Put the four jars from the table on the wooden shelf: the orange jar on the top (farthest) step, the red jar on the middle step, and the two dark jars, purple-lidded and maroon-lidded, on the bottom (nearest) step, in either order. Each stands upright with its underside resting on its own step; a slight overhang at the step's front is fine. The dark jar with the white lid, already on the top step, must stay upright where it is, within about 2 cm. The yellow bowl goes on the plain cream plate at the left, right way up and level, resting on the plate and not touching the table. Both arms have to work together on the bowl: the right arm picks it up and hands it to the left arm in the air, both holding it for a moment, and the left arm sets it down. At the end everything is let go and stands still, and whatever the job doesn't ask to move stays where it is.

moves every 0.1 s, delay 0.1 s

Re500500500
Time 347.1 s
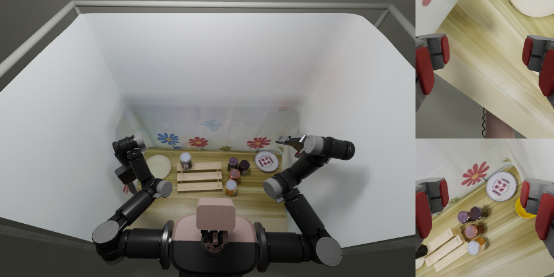C555 R600712384500583555578535447105e578681328 L399778359500600498579501562105e427722337

R500501500499501500500e500501500
R501503500499503500500e500503501
R503505501499505501500e499505502
R504507502499506502500e500506503
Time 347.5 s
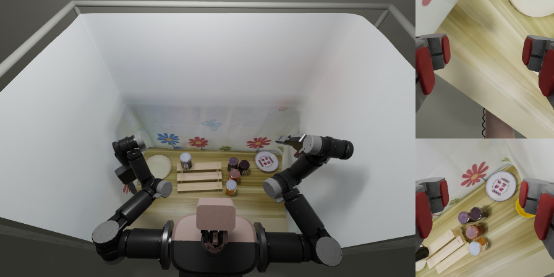C555 R600713384501584555575535444105e578682329 L399778359500600498579501562106e427722337

R504508502499508502500e500508504
R505509503499509502500e500509504
R505511503498510502500e500510504
R505512503498512503500e501511505
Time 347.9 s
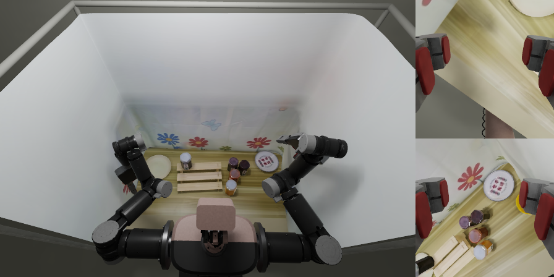C555 R602716385505585553566537434105e578685330 L399778359500600498579501562106e427722337

R506513503498513503500e501512505
R507515503498513503500e500513505
R506516503499514503500e500515505
R506517503499515503500e500517505
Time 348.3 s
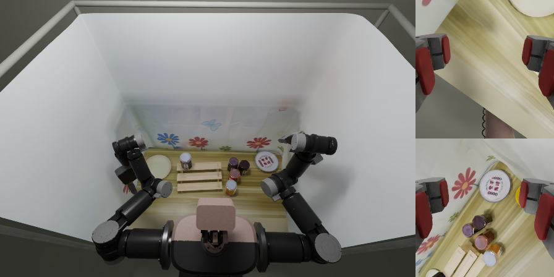C555 R605722387510586549548539422105e578691332 L399778359500600498579501562106e427722337

R506518503499516502500e501517505
R506519503499517502500e501518505
R505519503500517503500e501518504
R504520502500517503500e500519503
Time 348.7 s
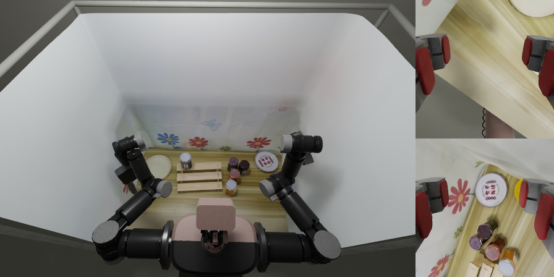C555 R608730388519587545524540412105e579698334 L399778359500600498579501562106e427722337

R504521502500517503500e500519503
R504523502501517503500e500521502
R503523501501517502500e500522501
R501524501501517502500e500522501
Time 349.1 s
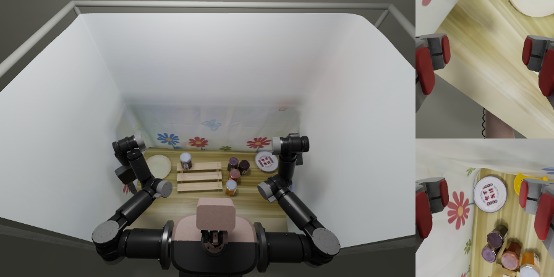C555 R609739389526588540497542409105e579707335 L399778359500600498579501562106e427722337

R500525500502517502500e500523500
R500526499503517502500e500524499
R499525499503517502500e500523498
R497526499503516502500e500522497
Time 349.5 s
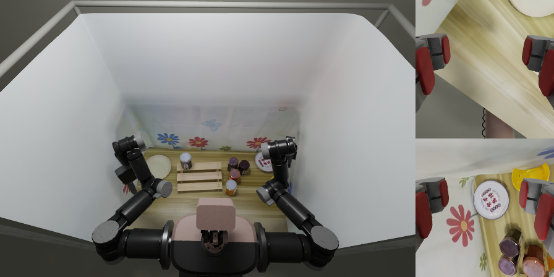C555 R610750389533587536471546416105e579717335 L399778359500600498579501562106e427722337

R496526498503516502500e499522496
R496528496503516502500e499522495
R495528495504514502500e500523494
R494527495504514502500e500522494
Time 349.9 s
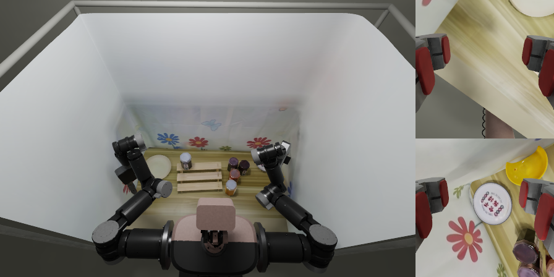C555 R608761388538587532449549429105e579726333 L399778359500600498579501562106e427722337

R493527494504514502500e499520493
R492527493504513502500e499520492
R491528492504512502500e499520492
R491527491503512502500e499519491
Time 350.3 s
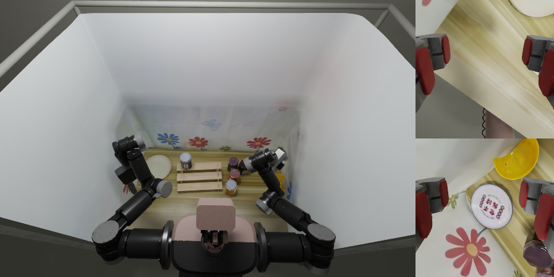C555 R605773386542586529433551446105e579735330 L399778359500600498579501562106e427722337

R490525491503511503500e498517491
R490525491504510503500e499517490
R490525490504510502500e499517490
R490524489503510502500e499515490
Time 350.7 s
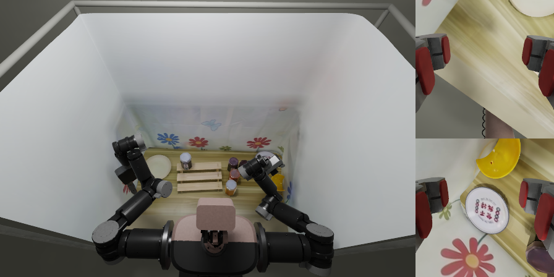C555 R601784382543586527422551463105e578743327 L399778359500600498579501562106e427722337

R490522489503509503500e499513491
R490520489503508502500e499513491
R491519489502507502500e498511491
R491518489502507502500e498511491
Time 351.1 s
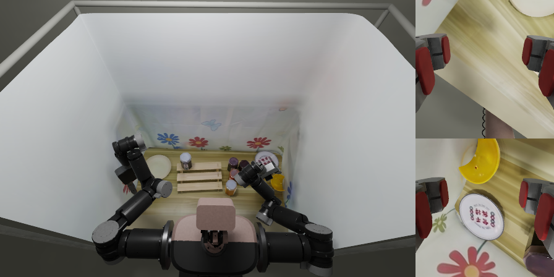C555 R597793378543586525416549477105e578749323 L399778359500600498579501562106e427722337

R491516490502506502500e499509492
R493513491502505502500e499508493
R494511492502505501500e499507494
R494510493501503501500e499505495
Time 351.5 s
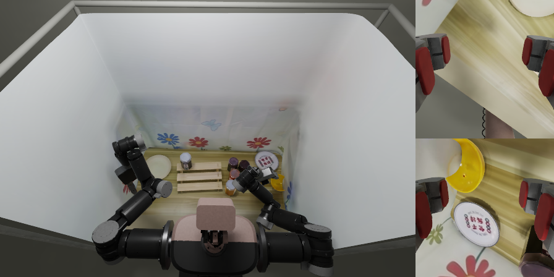C555 R593799374543587524413547487105e578753319 L399778359500600498579501562106e427722337

R496507494500502501500e499504496
R497505496500502501500e499503497
R498503498e500502498
Re500501499
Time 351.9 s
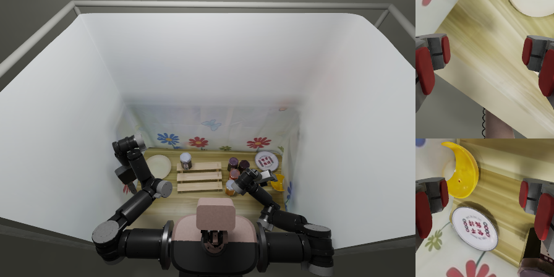C555 R592802372543587523412546491105e577754318 L399778359500600498579501562106e427722337

hold
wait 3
R503502500500500500460
R506505499500500500460
R513510499501500500466
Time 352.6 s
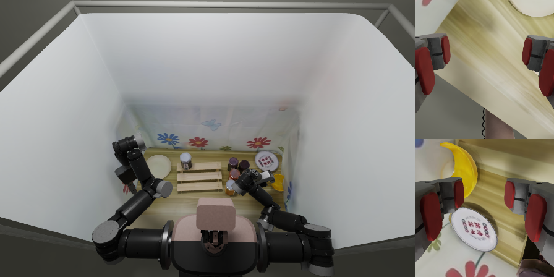C555 R592803372543587523411546491065e578755317 L399778359500600498579501562106e427722337

R518514499501500499463
R521518500
R522521501
R519522503
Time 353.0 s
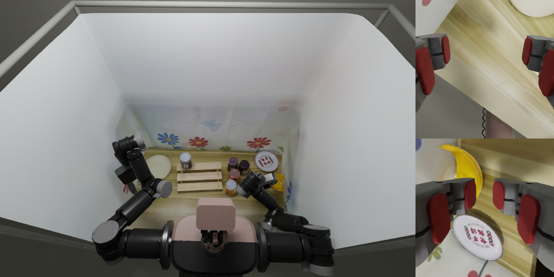C555 R599810372543587525412546491030e584760314 L399778359500600498579501562106e427722337

R515522504
R512519504
R510517504
R507512502
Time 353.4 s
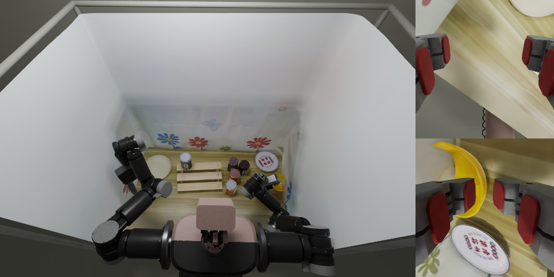C555 R605818374543587525412546491030e591764311 L399778359500600498579501562106e427722337

R505507501
R502503501500500500491
R500501500500500500491
R500500500500500500492
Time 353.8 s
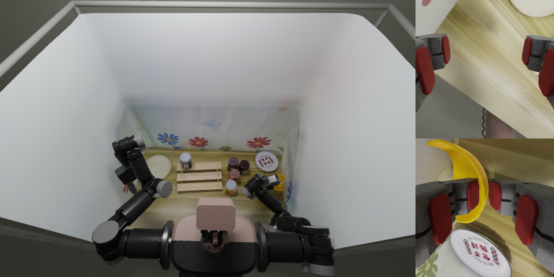C555 R607821375543587525412547491021e593765310 L399778359500600498579501562106e427722337

R500499500500500500494
hold
hold
hold
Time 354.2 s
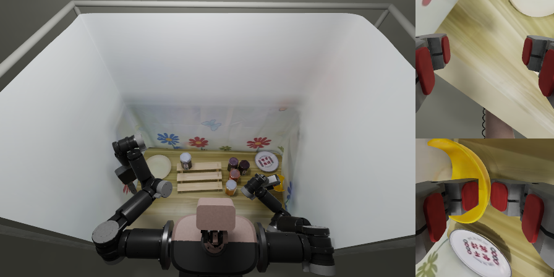C555 R607821375543587525412547491015e593765310 L399778359500600498579501562106e427722337

hold
R499496500
R498493500
R496488500
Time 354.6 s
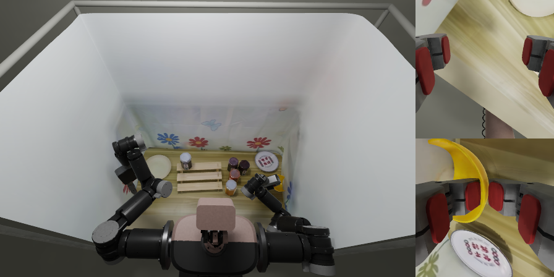C555 R607820374544587524412547491014e592765311 L399778359500600498579501562106e427722337

R494483500
R494481501
R494481501
R496487501
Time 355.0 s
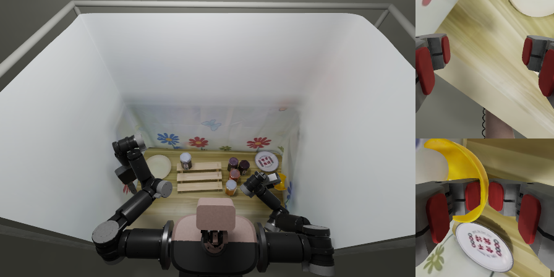C555 R606813374544587524412547492014e590762314 L399778359500600498579501562106e427722337

R497492501
R499496500
hold
hold
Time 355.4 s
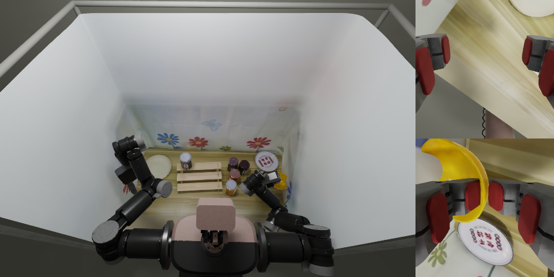C555 R605810374544587524412547492014e588760315 L399778359500600498579501562106e427722337

hold
R493495502500496500500
R487490504500492500500
R475482508500485500500
R465474511500478500500
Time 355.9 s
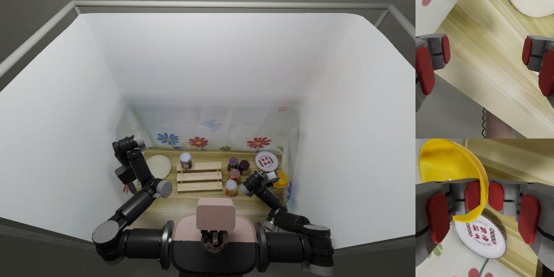C555 R600807376541587528413547483014e587759316 L399778359500600498579501562106e427722337

R454467515501472501500
R449463517501469501500
R449465515501467500500
R450468513501467500500
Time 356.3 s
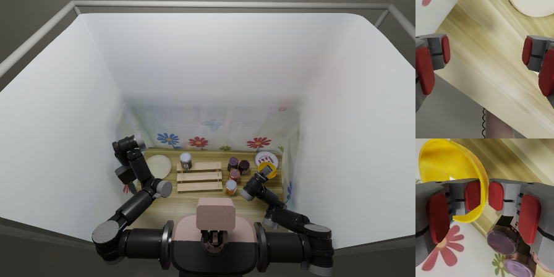C555 R581793382525587543429547448014e584753321 L399778359500600498579501562106e427721337

R450474509501466501500e494488507 L506498504501503498500
R451479506501466501500e497491505 L512496508502505497500
R454484502500466501500 L523493517504510494500
R454485502501465501500 L534490524505515491500e500489502
